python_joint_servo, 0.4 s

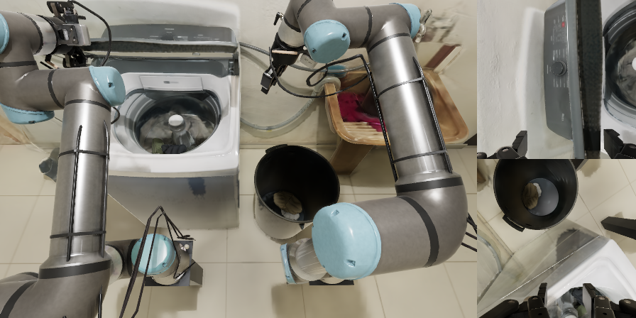R joints 97 -92 74 -77 -78 -47, 449 -52 1128, 5 21 -98, -82 56 8, 44. L joints 95 -110 96 -130 -95 -86, 495 455 1253, 81 -2 -59, -59 1 -81, 87. Camera -125 49 1681, 49 -1 -87, 0 -100 1
right.servo_j([1.700, -1.607, 1.296, -1.340, -1.370, -0.824])
right.gripper.move(0.044)
left.servo_j([1.664, -1.925, 1.677, -2.267, -1.663, -1.502])
left.gripper.move(0.087)

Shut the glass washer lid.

left.servo_j([1.672, -1.992, 1.786, -2.319, -1.670, -1.497])
